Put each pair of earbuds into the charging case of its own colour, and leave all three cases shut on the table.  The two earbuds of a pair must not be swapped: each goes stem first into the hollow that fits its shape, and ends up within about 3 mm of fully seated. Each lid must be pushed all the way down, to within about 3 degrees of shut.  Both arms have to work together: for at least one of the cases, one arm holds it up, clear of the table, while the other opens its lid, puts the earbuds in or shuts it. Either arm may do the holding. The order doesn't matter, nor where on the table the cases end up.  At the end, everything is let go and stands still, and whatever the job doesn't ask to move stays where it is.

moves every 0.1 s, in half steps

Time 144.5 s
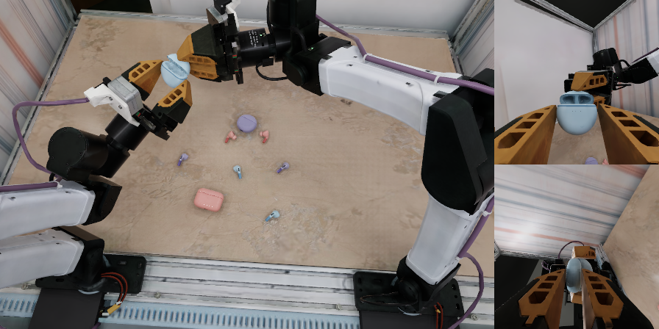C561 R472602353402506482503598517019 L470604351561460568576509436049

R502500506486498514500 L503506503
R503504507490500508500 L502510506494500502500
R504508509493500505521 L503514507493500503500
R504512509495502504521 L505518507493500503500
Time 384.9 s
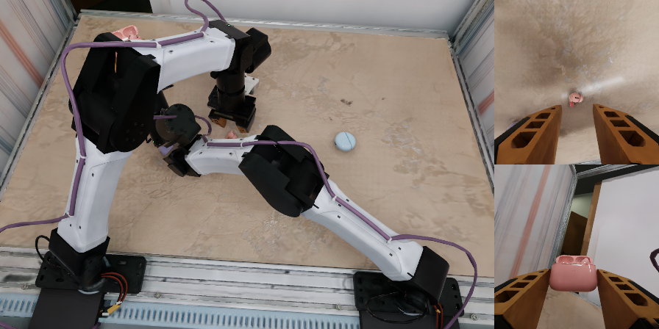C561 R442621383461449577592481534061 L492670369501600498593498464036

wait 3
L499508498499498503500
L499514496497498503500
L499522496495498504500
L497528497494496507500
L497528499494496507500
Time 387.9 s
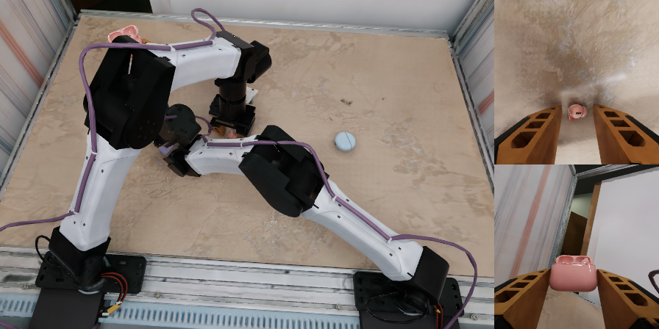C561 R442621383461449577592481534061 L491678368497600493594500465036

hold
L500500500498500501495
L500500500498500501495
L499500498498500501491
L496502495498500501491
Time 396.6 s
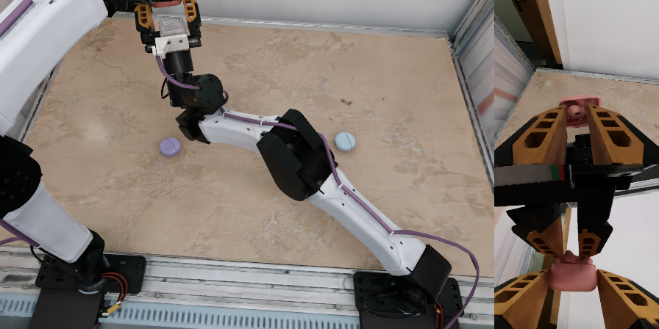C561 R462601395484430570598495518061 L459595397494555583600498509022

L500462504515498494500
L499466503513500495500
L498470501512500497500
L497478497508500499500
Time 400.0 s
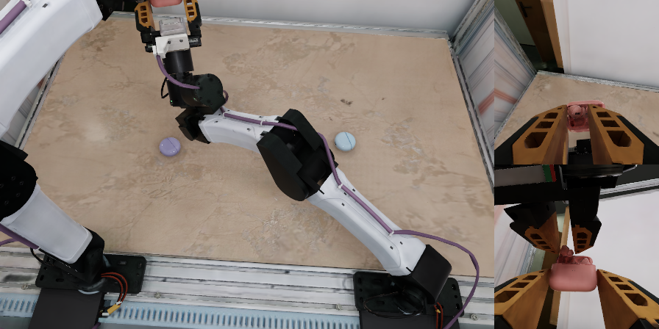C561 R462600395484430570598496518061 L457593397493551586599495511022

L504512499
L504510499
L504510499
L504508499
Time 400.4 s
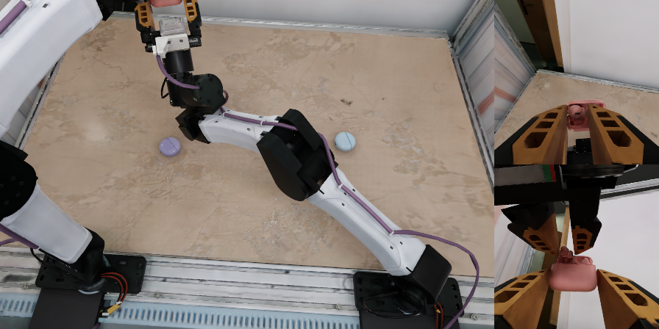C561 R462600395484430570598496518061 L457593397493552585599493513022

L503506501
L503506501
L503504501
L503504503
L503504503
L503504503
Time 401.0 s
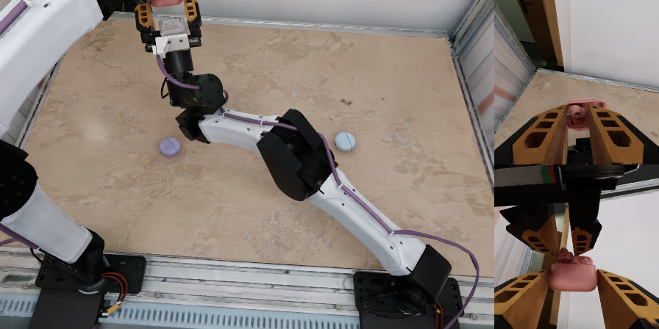C561 R462600395484430570598496518061 L457594397492552585599494513022

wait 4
L504500500
L506500500
L506502500
L504502500
L504504499
L506506498499500498500
L505508496
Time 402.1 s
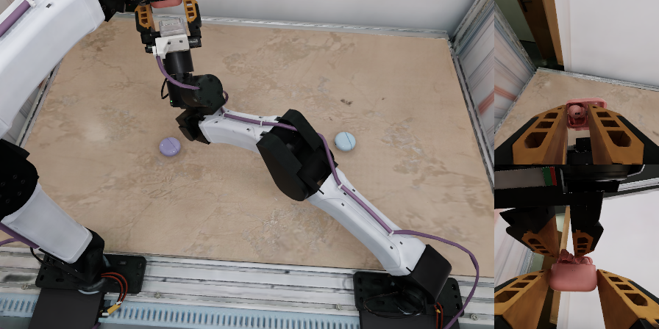C561 R462601395484431570598495518061 L457595397492553584599494513022

R501496497 L505506496
R501496497 L505508496
R503494497 L507504495499500498500
R503492497 L507498495
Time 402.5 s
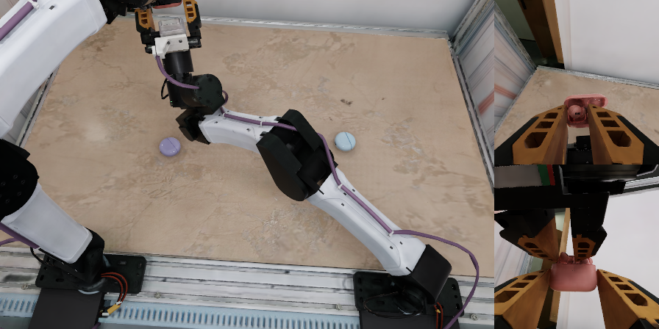C561 R462602395484431571598495518061 L457597397492555583599495513022

R504492494 L507496495
R502492495 L507496495
R502494495 L505496496
R503494497 L504496494
R503494497 L504498494
R502494495 L502496495
R500494496 L500496496
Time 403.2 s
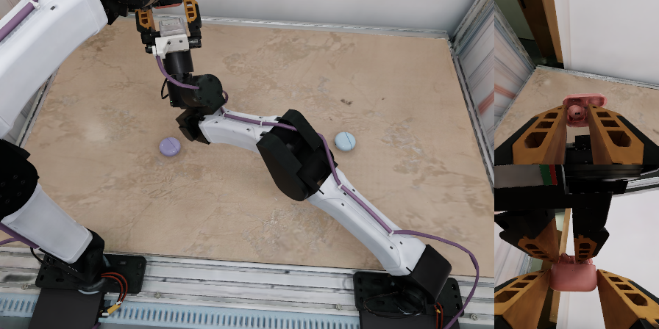C561 R462601395484431571598495517061 L458598396492555583599494513022

R500494496 L500496496
R503494497 L501496497
R503494497 L501496497
R501494497 L501496497
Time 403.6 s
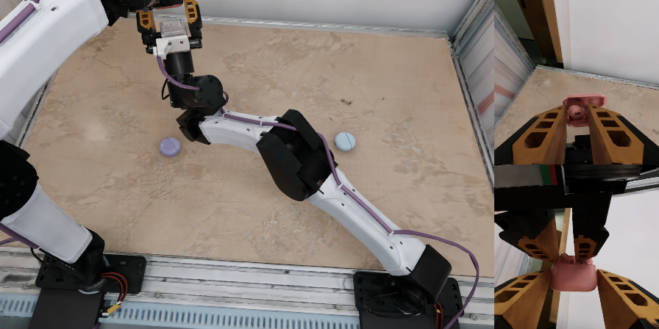C561 R463602395484431571598496517061 L458598396492555583599494513022

R499492498 L499494498
R499492498 L497494499
R499494498 L497494499
R499494498 L497494499
R497494499 L497494499
R497494499 L497496499502500499514
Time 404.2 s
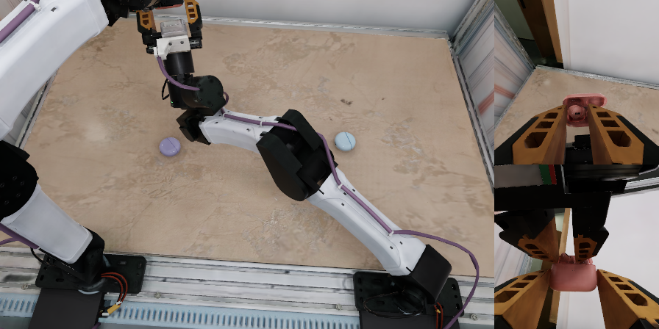C561 R463602395485431570598496517061 L458598396493554584599494513024

R497494499 L497496499502500499506
R500496500 L497496499
hold
hold
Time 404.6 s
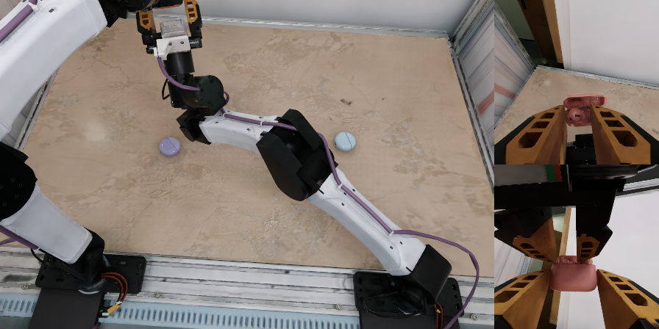C561 R463601395484430570598495518061 L458597396492554584599494513028

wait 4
L501492502
L500488500
R498498501 L505474496506504498500
R498496501 L508460493507506497500
R495496498501494497500 L514444486508516493500
R492494497503490497500 L519430477508522488500
R488498496501480493500 L512428471503530480506
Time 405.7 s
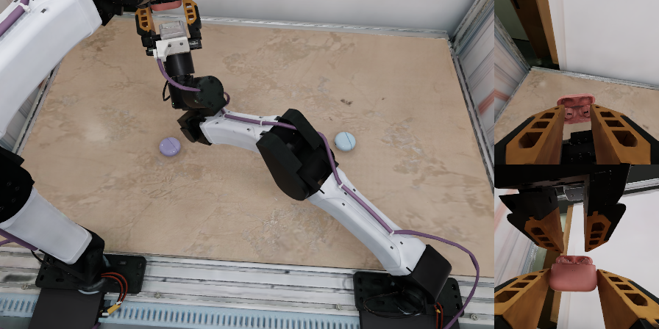C561 R461603395481431569598493520061 L460593394500553585599489507029

R487494494500468494500 L504436466497534475506
R493494492497458493500 L490458463487536473510
R501492493493454494500 L489474461480538471506
R508494488491450495500 L499486455477542470509
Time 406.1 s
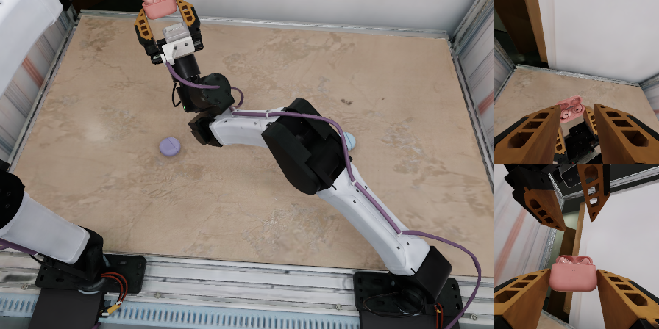C561 R460605393463436567592487538061 L456587391518555582596474496041

R509498484490448496500 L507490452475546469507
R505502474488446496500 L512494448477548468510
R502504467487446494500 L516492448477548468506
R501506461487446494500 L519498451478548468509
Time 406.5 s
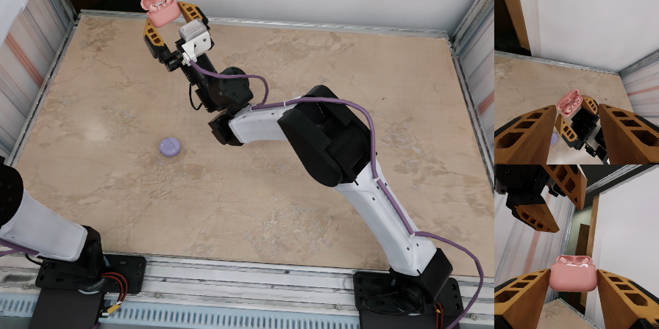C561 R461606389445442560579486559061 L454588387540559570589458484052

R504504455484448493500 L523500454478548468506
R507502454484448493500 L519508462478548466506
R510502451484450493500 L518514469478546466500
R514500454483454496500 L513520480478542466500
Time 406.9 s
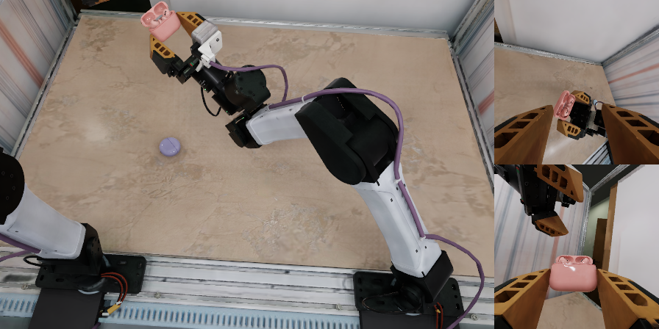C561 R462607381428450549562488578061 L454588382560556557578443474059

R516504455483458496500 L509520486480538467500
R516504465483468496500 L510520487483532474500
R516504474486476497500 L511520489487528479500
R512500487489484500500 L516524487490526485500
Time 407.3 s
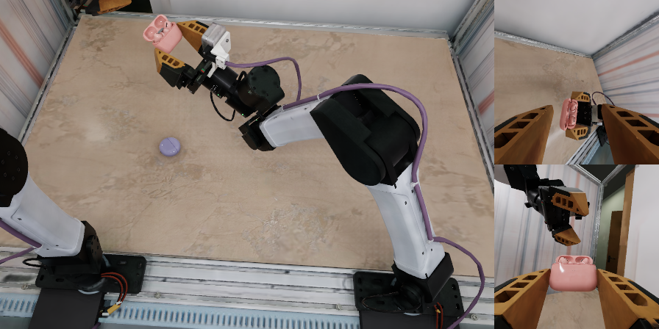C561 R463608374419455539547491588061 L454592382572552545568433469059

R509500496492490501500 L517528489489522489500
R508500503493496503500 L513528490488518492500
R510500509494500502500 L513534490486514493500
R511498511 L513536490485512495500
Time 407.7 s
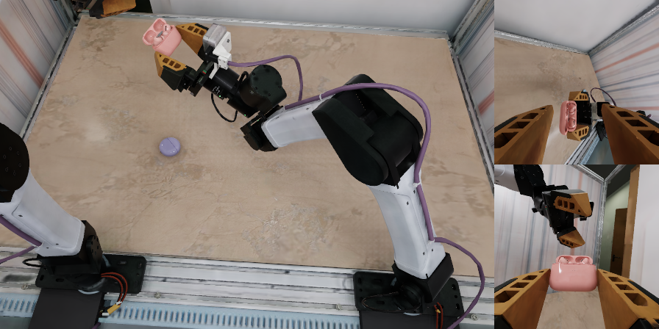C561 R463609373418456536544492590061 L456593381575551541565432466059

R511496511 L515538490485512495500
R510496509 L512534493487512494500
R507496506 L514536492485512495500
R504498505 L516536491485512495500
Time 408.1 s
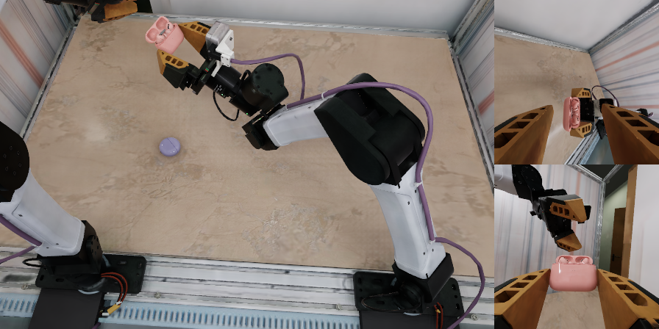C561 R464608374418456537544494590061 L456595381576552540565432465059

L516536491485510495500
L516534491485510495500
L516530491487510494500
L515522494489510494500
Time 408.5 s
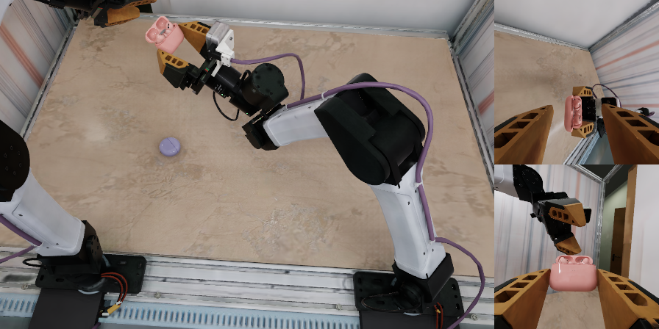C561 R464608374418456537544494590061 L456598380576553538564431466059

L513522495489510494500
L513518495490510496500
L513518495490508496500
L513518495490508496500
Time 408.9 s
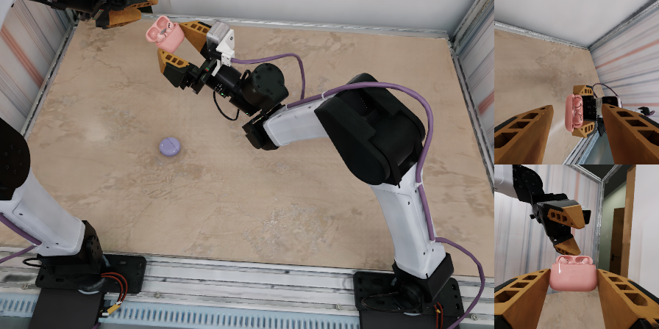C561 R465608374418456538544494589061 L457599380577553536564431466059

L510514494490506496500
L506508493492504497500
L502500495
L501496497
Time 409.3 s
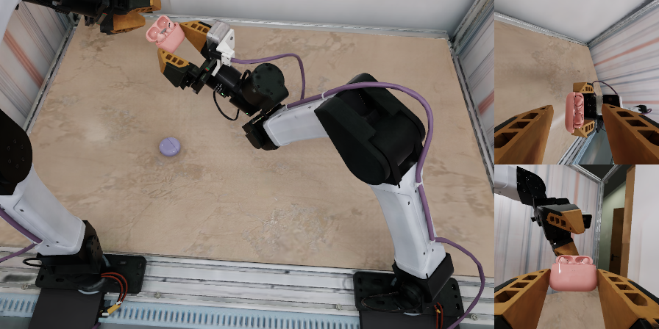C561 R465608374419456538545494589061 L458601379578553532562428468059

L500494500
L499494503
L499494503
L499496503
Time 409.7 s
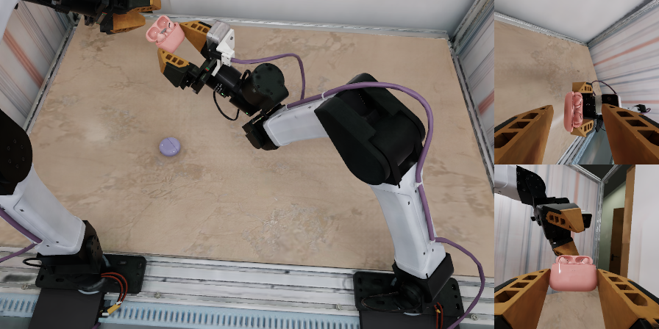C561 R465608374419456538545494589061 L458600379579553532562428468059

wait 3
L506508498500502500500
L510518494498506501500
L515528490496508501500
L516538485492508501500
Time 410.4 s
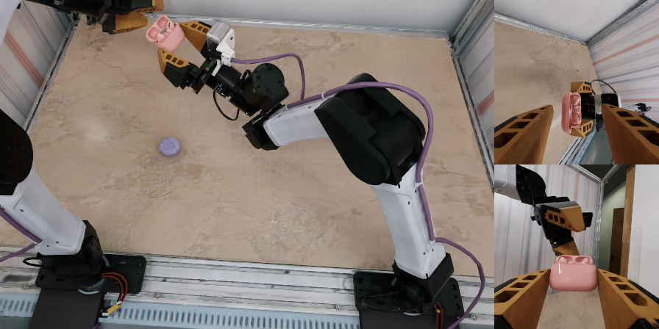C561 R465608374419456538545494589061 L460601379579553530561429466059

L517530484491506499500
L519518484493504499500
L517500484
L512490487
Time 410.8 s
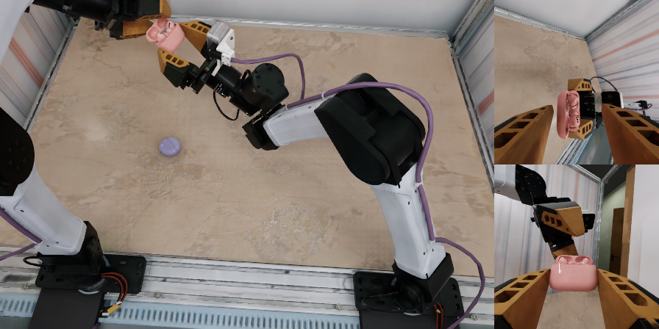C561 R465608374419456538545494589061 L462603377580554527560428465059

L508482488499496496500
L506474489499496496500
L507470486500496496500
L509464486502496495500
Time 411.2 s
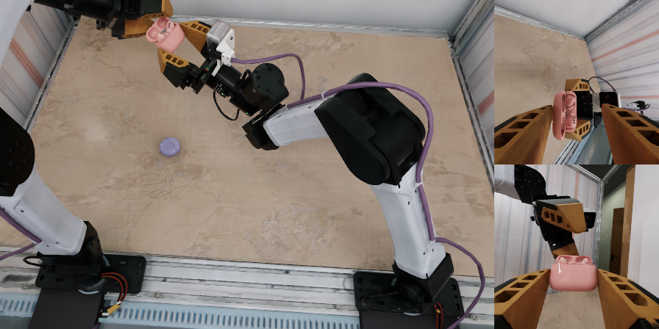C561 R465608374419456538545494589061 L463602377580553526560427466059

L510466483
L512464482
L514462481
L513462480505500496500
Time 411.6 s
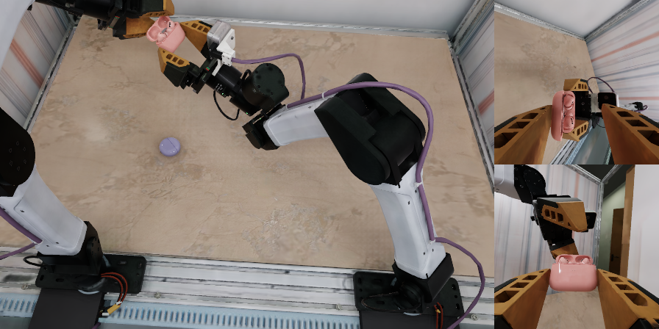C561 R465608374419456538545494589061 L464601377580553526559426468059

L512462480506500498500
R497504499 L512464480507500497500
R496506500 L510466481506500498500
R496508500 L510468481505498496500
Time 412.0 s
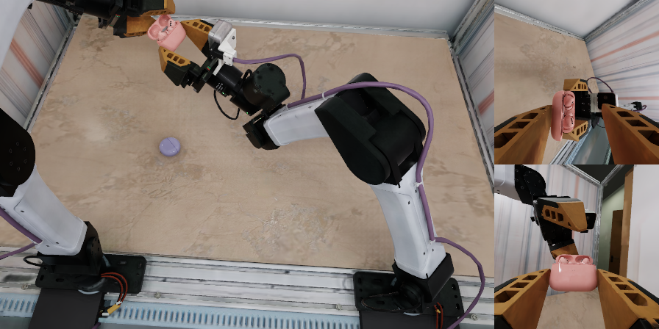C561 R465607374419454538545494589061 L464601377581553526559426468059

R496508500 L509468479505498496500
R496508500 L510468481506500498500
R496508500 L508470482506500498500
R494512500496498495500 L507476484
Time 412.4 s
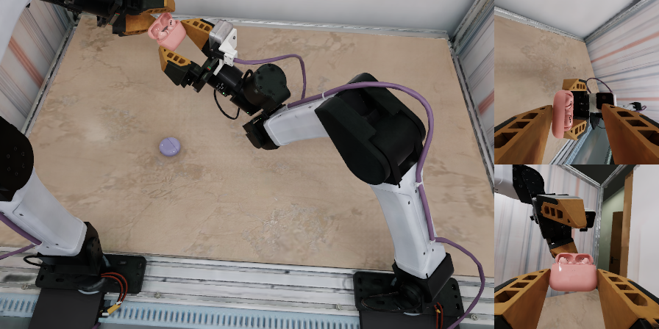C561 R466606374420453537545493589061 L465598376580553528560427467060

R493512503494498496500 L506482487
R494512502494500496500 L506490493
L499504503
R505490496 L490516513
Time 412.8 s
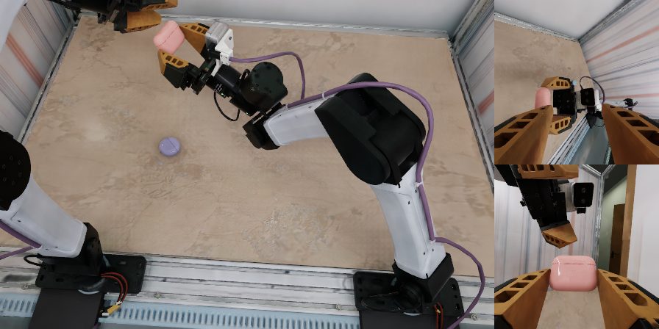C561 R464610375418459539545496589061 L467594372582550527557426464060

R507486495505500507500 L488520513
R507484495505500507500 L490520513
R506484493505500507500 L492520512
R506486493505500507500 L492520512
R507488495504500505500 L492518512
